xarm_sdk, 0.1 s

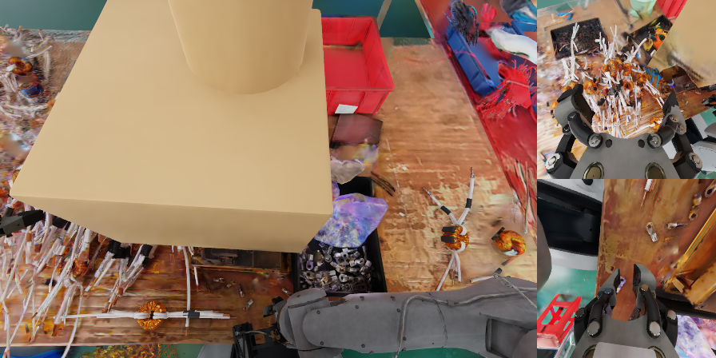R 151 2 51, -4 26 -96, 96 26 3, 21. L 351 447 393, 75 -31 -59, -37 -93 2, 121. Camera 197 24 802, 42 -1 -91, 0 -100 1
right.set_servo_cartesian([150.6, 2.3, 50.6, 177.9, -15.2, 105.8])
right.set_gripper_position(148)
left.set_servo_cartesian([350.9, 446.9, 392.6, 177.6, -54.0, -19.7])
left.set_gripper_position(850)

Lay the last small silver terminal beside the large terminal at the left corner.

right.set_servo_cartesian([165.9, 25.2, 54.3, 177.2, -15.2, 110.7])
right.set_gripper_position(142)
